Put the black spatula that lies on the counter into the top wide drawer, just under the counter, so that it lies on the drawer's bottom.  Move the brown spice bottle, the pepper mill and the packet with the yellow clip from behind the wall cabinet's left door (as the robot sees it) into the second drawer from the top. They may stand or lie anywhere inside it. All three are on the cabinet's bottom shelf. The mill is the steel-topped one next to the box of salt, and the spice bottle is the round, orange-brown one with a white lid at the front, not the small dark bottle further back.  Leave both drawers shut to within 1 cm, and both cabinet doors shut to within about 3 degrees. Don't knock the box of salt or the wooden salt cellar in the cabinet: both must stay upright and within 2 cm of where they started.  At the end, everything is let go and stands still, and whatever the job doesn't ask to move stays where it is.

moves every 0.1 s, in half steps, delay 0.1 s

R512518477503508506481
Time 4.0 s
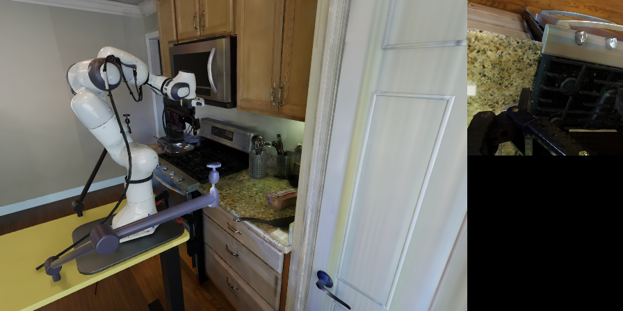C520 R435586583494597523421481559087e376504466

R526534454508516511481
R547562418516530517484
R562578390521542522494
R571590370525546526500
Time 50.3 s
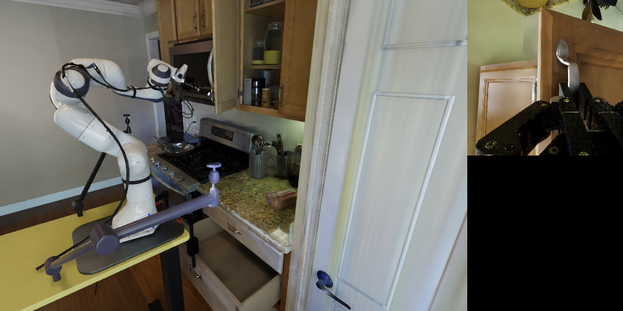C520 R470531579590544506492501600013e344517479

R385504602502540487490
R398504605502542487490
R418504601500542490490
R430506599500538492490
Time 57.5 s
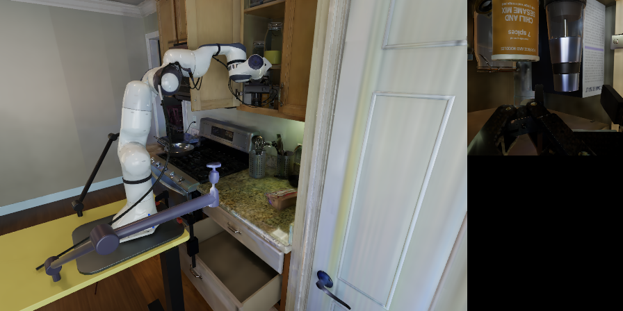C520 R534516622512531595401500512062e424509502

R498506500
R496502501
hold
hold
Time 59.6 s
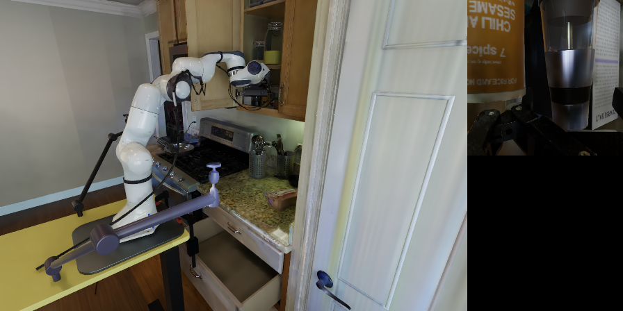C520 R535522641512531594401500512082e431516512

R506498497
hold
R498500498
R494502499
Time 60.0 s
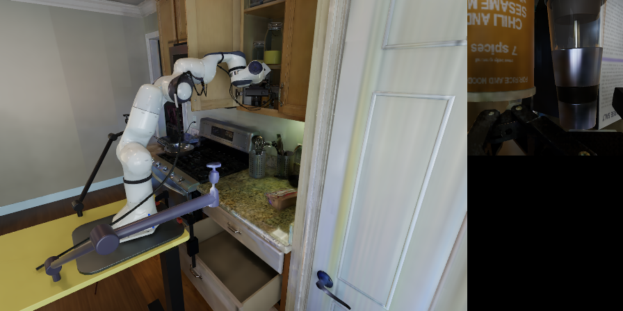C520 R536522641512531594401500513082e432517512

R494502499
R494502499
R496502499
R495502497
R495502497
R495502497
R495502497498500500460
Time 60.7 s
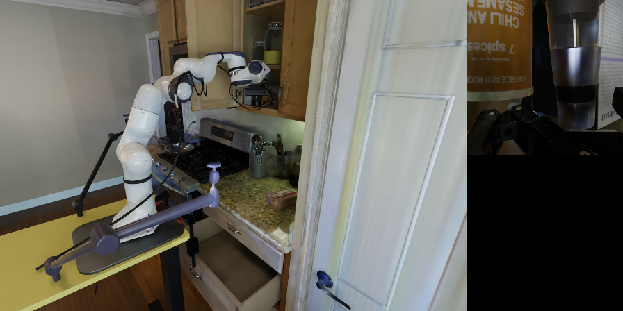C520 R536522641512531594401500513082e432517512

R495502497498500500460
R495502497500500500460
R496502499500500500460
R495482497500500500460
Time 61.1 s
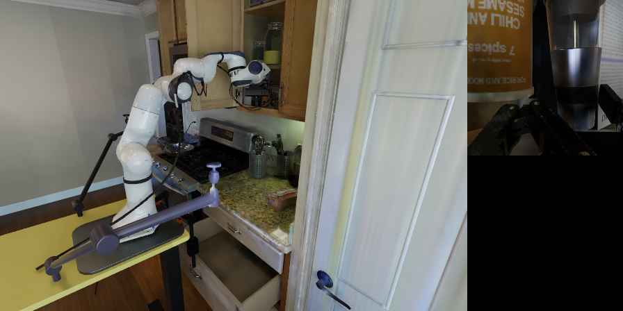C520 R536522641512531594401500513053e432517512

R495462497500500500460
R476466482500500500462
R459468469500498500465
R418476436500498500465
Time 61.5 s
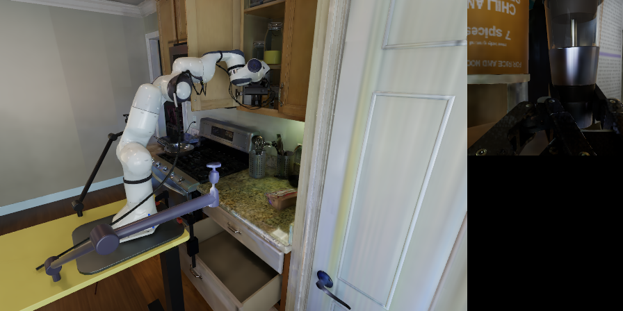C520 R534519640513532594401501513036e429515510

R384484406500498502465
R365512381492500502490
R356538365484502499490
R372586364467506498490
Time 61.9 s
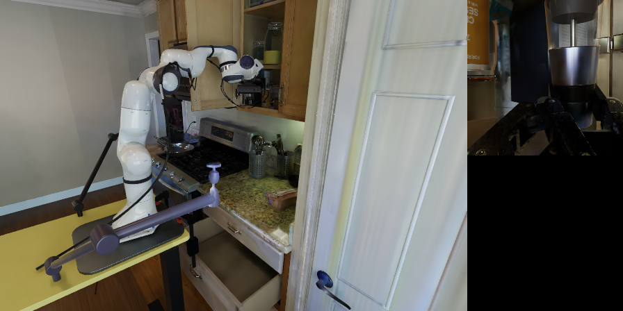C520 R522519630512535593401499513036e419508502

R391622368455508497490
R411648375445512498490
R424652382441514499490
R434648389440516497490
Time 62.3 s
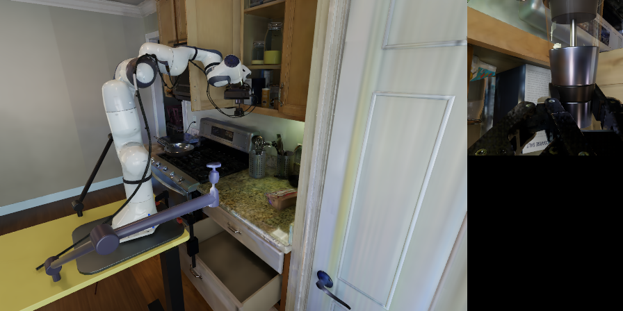C520 R505542610514560578401503515036e400502491

R440642391442516495490
R443636395444514495490
R443634397446510494490
R446632398447504492490
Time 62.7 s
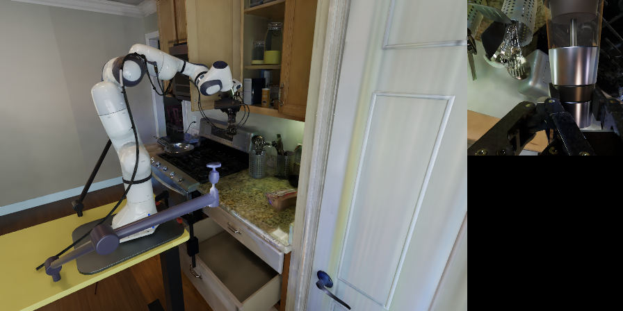C520 R495567594517583553402509517036e391501487

R444630399449500491490
R444630401452492493490
R443628403454488493490
R443628405456482492490
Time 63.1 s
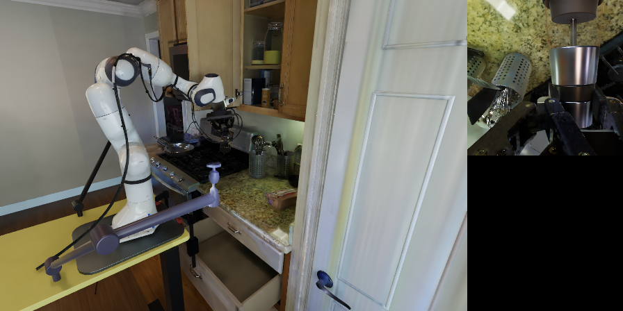C520 R486589581517593532402515511036e386501486

R443626407458476492490
R444626409460470493490
R444626413462464493490
R447628416464456493490
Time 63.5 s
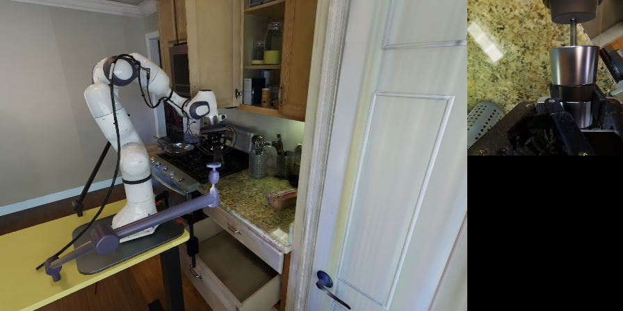C520 R475612565515599509401515495036e384501487

R450630420466452494490
R451632424467450496490
R451636428467450498490
R455636435469452500490
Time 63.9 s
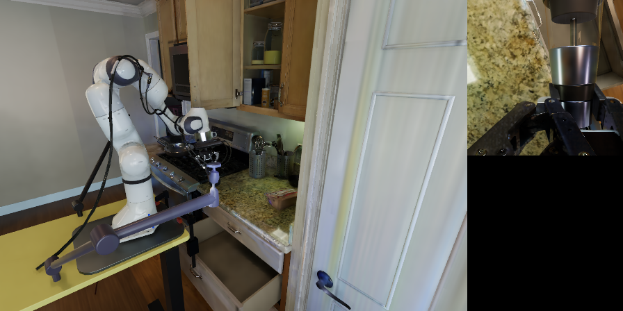C520 R463637547517598488407512466036e387501490

R457638445473456499490
R467628464480466502490
R472620481486474503490
R479616498493480505490
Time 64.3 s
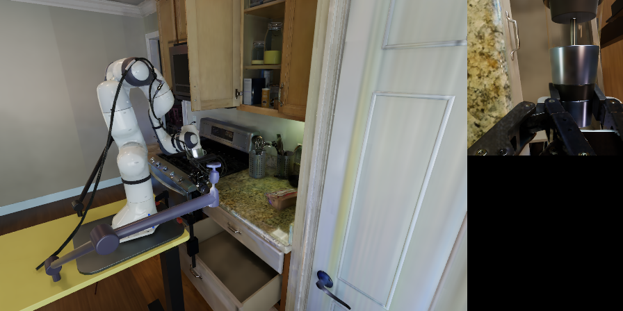C520 R457654535522594475416506446036e397502495

R485618507495486507490
R491638516497490507490
R499660516497494507490e710608576
R510686518497498505490e710642596
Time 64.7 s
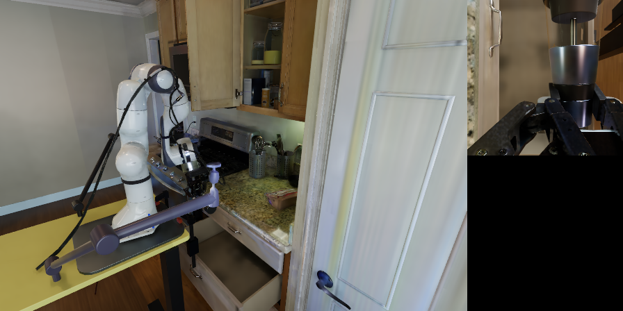C520 R452671531525593473422503437036e419508500

R514706522
R517718525
R519726525
R521730522
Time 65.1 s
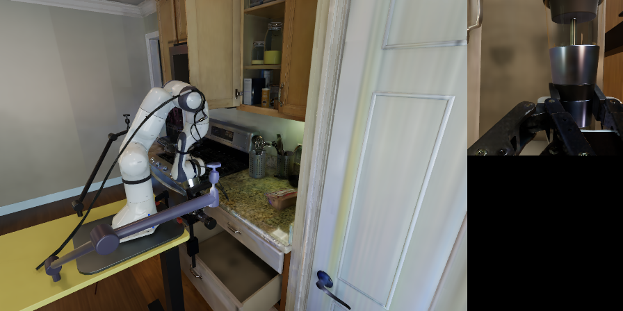C520 R451699531523594473423500436036e446530513

R520730519
R520730517
R519730515
R518728511e522724553
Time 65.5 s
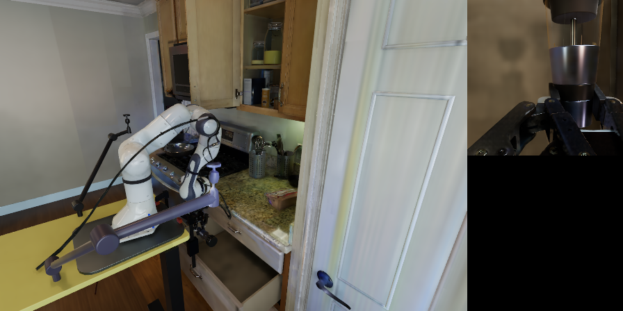C520 R452729533521594473423499436036e459559522

R516728509e502724544
R516714507
R514702510
R514672510
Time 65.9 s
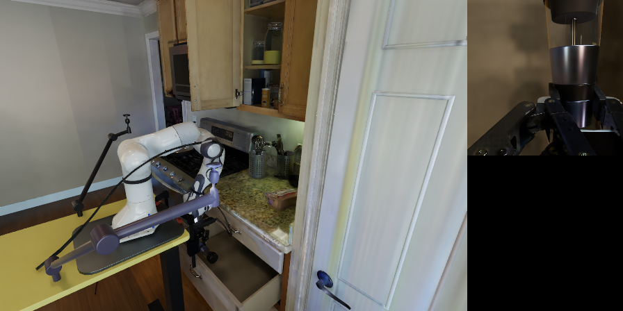C520 R452753533521593472422498437036e462583526

R516648507
R515616505
R515590505e464586513
R515560503e470556516
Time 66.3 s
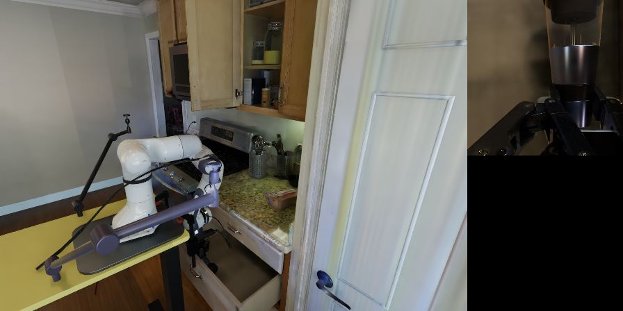C520 R452774533522593472421500439036e459602526

R513538504
R511522504
R511516502
R508514498
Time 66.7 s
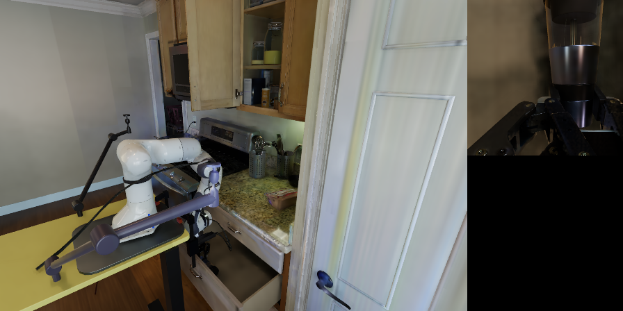C520 R453777534523593473422501437036e457607527

R505512495
R501508496
R498506498
R498502498
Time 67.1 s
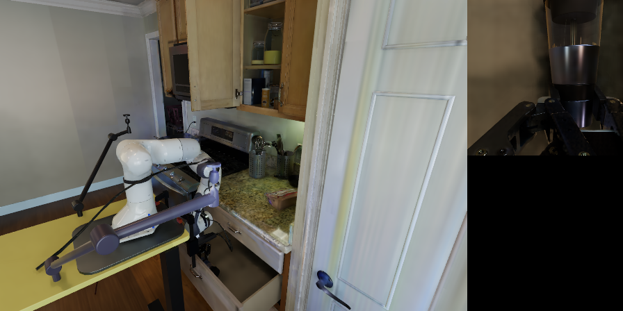C520 R454778534523593472422501437036e456608528

hold
hold
hold
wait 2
R500498500500500502527
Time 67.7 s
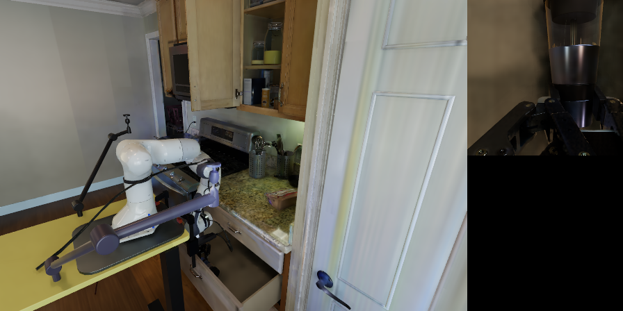C520 R454779534523593472422500437036e456608528

R500496500500500502527
R502464500500502500527
R502432500500502500518
R500376498500502500508
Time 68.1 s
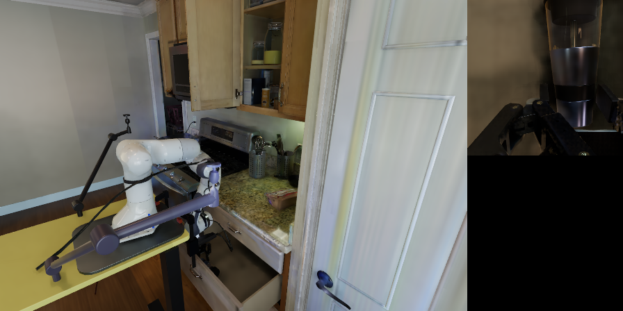C520 R454777534523593472423500436063e456604528

R499328496e516326528
R497292494e510292522
R496272491
R493264485
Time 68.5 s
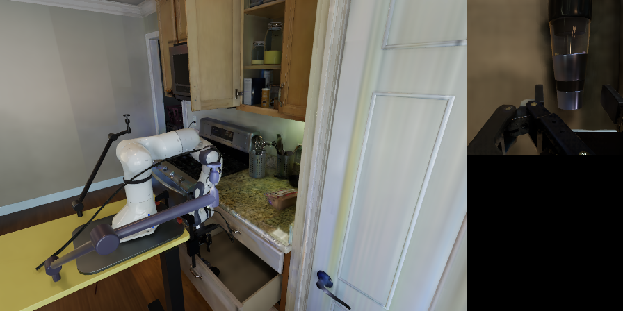C520 R455756536522594473423499436063e458585530

R490264482
R488266480
R488268482
R489268484
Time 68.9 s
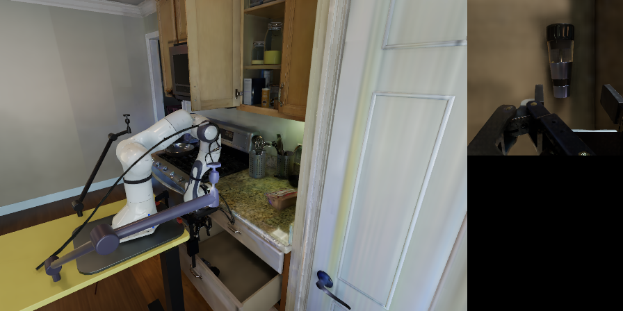C520 R455726536521594472421500438063e454555528

R489268484
R490268482
R492270479
R501278482504502497500
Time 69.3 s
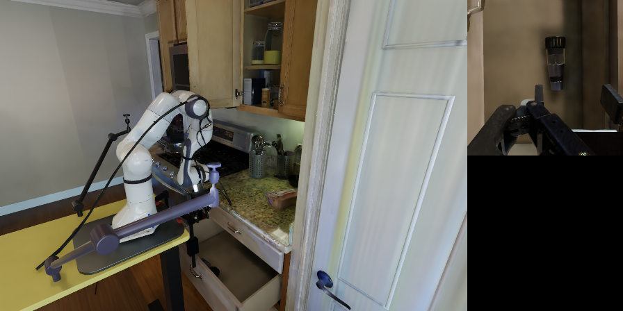C520 R454700537521594472421499439063e443531520

R507288482507506495500
R516306487511510494500
R522324488511514492500
R530334496515520491500
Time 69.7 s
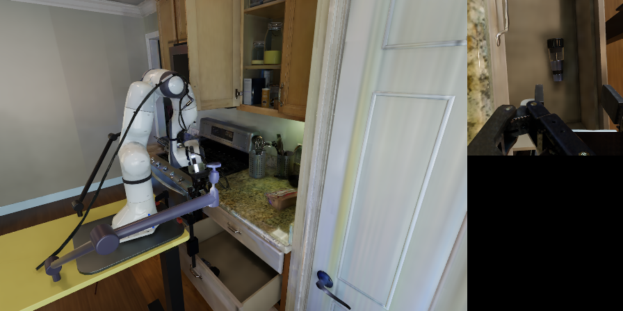C520 R457668540518596476417502445063e419509503

R538338505518524490500
R550334515522534490500
R558330524527542491500
R559326533529548492500
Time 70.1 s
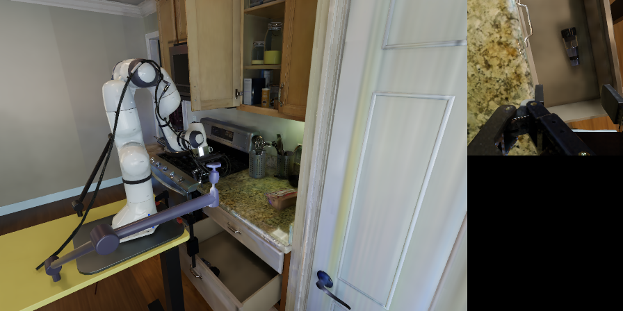C520 R464648545518598487409511459063e399502493

R561326543531550494500
R560328549532550498500
R559334554533552500500
R560338558535554501500
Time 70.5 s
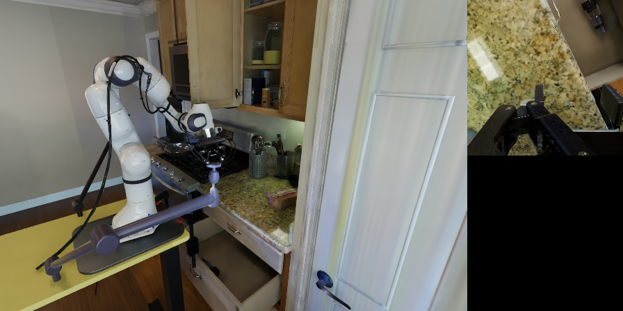C520 R478618555521598504403521491063e385501484

R560340560537554501500
R559344564539554501500
R559344564541552500500
R558346568542550498500
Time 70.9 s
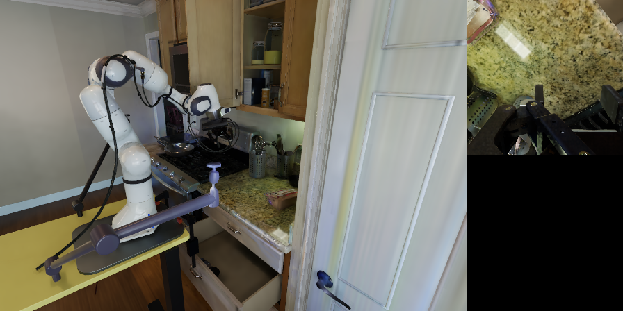C520 R488596564527594519405524518063e382502480

R560348570544548498500
R563350573548546493500
R568350577551544490500
R570354578553540488500
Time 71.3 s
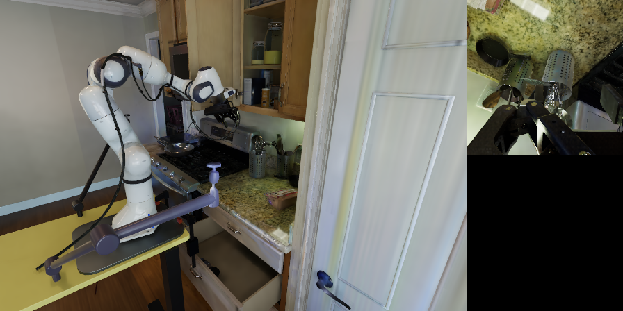C520 R500567576540584537415519549063e381502480

R573356582554538485500
R578360589556536483500
R584366596556534483500
R596382608548530485500
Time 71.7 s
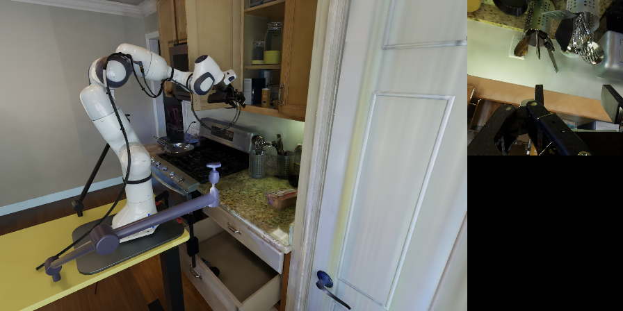C520 R511541587558564551428510569063e384501482

R612396615542528488500
R624434615525520493500
R632464613514512497500
R616488596506504501500
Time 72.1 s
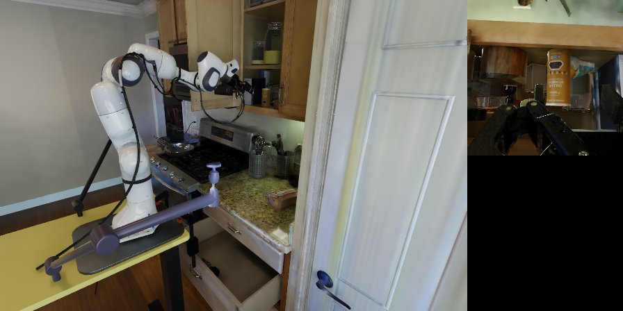C520 R523527599567551554436503577063e393501489

R599498579
R567502552
R539504535
R520504521
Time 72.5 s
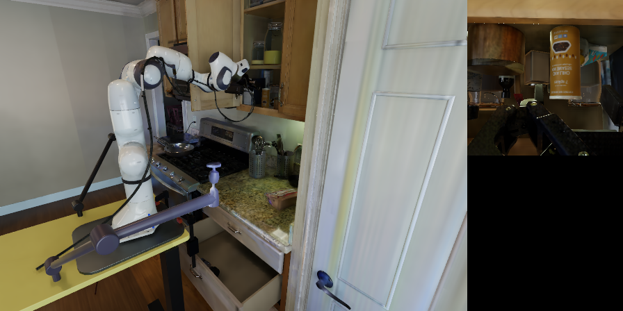C520 R535526608567549555436500577063e407503495

R509506513
R506510509
R505512507496502503500
R505514505496502503500
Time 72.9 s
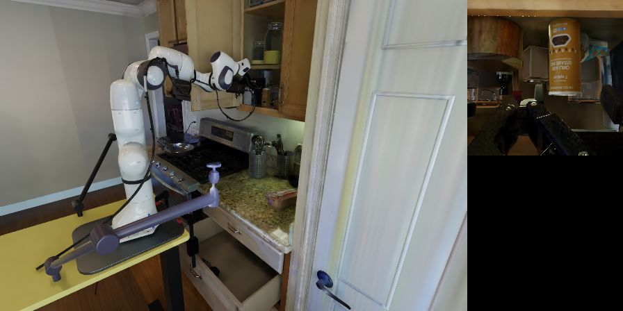C520 R536525610568548556436500577063e410504496

R507512503
R504506501
hold
hold
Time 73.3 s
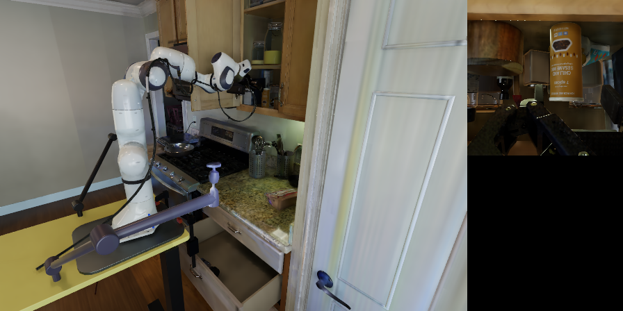C520 R537527611568550555437500578063e411504497

hold
hold
hold
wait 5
R518512517498500500520
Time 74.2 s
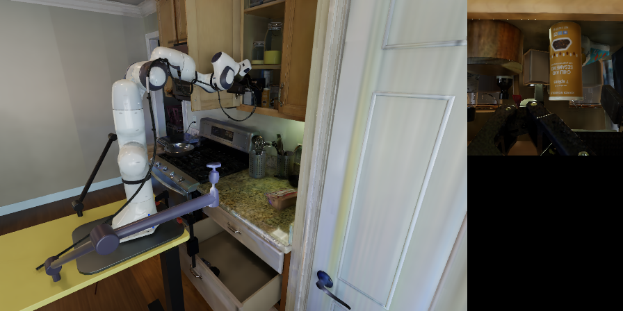C520 R537526611567550555437500578063e411504497

R537522536498500500520
R557528554500500502517
R570530568502500502507
R570524568
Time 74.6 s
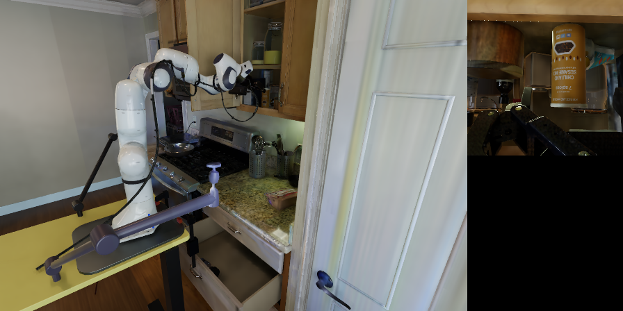C520 R541529613568551553438501578083e416506499

R565516563
R546506546
R528498531
R514494522
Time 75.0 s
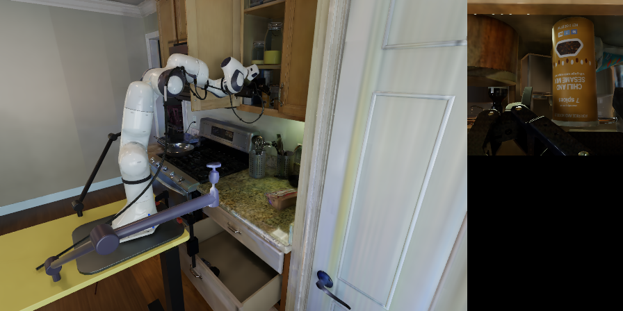C520 R549533620567551554438500578083e425510503

R507494515
R502496512
R502498510
R502502508
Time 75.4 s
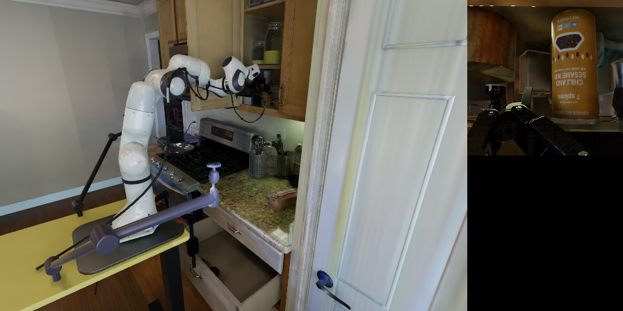C520 R550532621568550554438500578083e427511504

R503502506
R503502504
hold
hold
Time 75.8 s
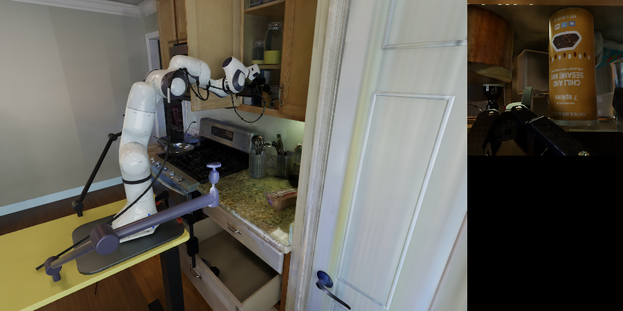C520 R550532622568550554437500578083e427512505

hold
hold
R498500498500500500460
R498500498500500500460
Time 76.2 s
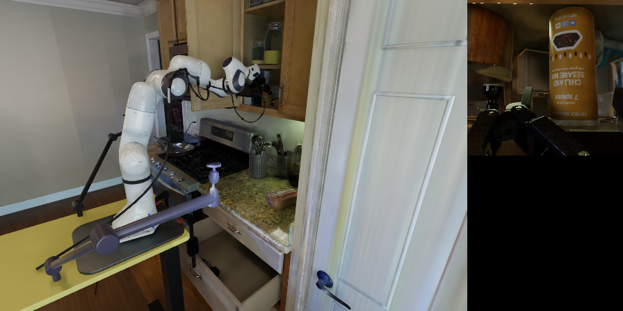C520 R550532622568550554437500578081e427512505

R498500498500500500460
R498500498500500500460
R498482498500500500460
R497464496500500500460
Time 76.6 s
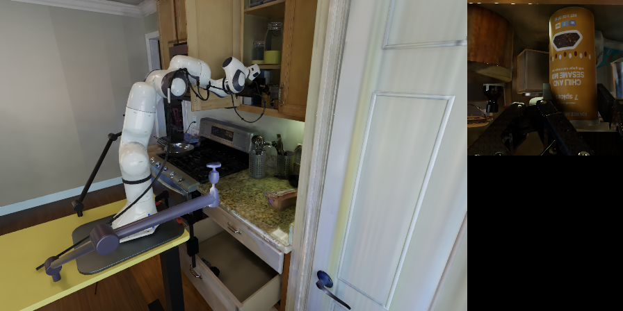C520 R550532622568550554438500578047e427512505

R476462482500500500460
R455468466500498500460
R412482434500498502460
R375496402
